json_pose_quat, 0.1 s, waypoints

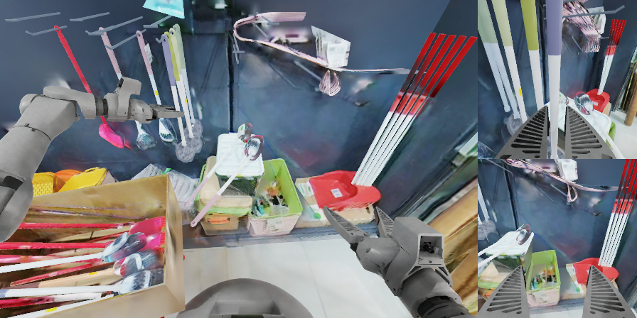R 341 -270 390, 93 -3 -37, -3 -100 1, 119. L 739 262 463, 59 -71 -38, -76 -64 1, 31. Base. Camera 54 26 825, 75 0 -66, 0 -100 0
{"right": {"position": [0.341, -0.270, 0.390], "rotation": [0.014, 0.829, -0.007, 0.559], "gripper": 0.119}, "left": {"position": [0.739, 0.262, 0.463], "rotation": [0.239, 0.756, -0.347, 0.501], "gripper": 0.031}, "base": [0.000, 0.000, 0.000]}

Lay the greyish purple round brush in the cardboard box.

{"left": {"position": [0.744, 0.264, 0.464], "rotation": [0.231, 0.758, -0.349, 0.500], "gripper": 0.032}}
